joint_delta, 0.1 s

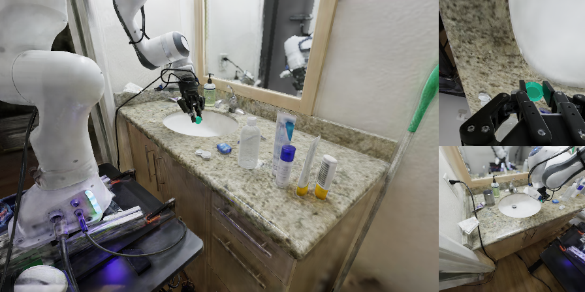R joints 33 13 -15 -127 -25 123 122, 480 66 67, -10 -46 -88, 99 0 -11, 30. Camera -94 -581 380, 66 60 -45, 68 -73 2

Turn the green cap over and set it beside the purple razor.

R517574477567415452557470
